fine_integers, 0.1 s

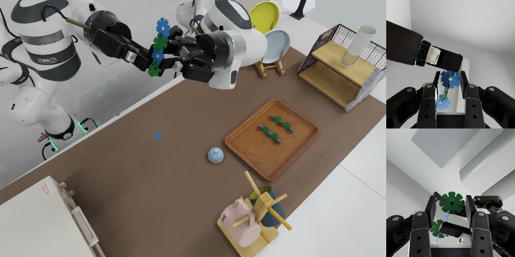R 560 -207 636, 100 5 6, 1 71 -71, 42. L 567 -189 654, 3 -90 43, 97 -9 -24, 32. Camera 877 -376 957, -42 36 -83, 65 76 -1
55968,-20729,63647,-6265,14048,-5914,4182,56712,-18884,65439,7619,10288,-15918,3204

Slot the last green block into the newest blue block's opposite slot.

56200,-20436,63762,-6302,14032,-5871,4203,56713,-18884,65439,7623,10280,-15927,31
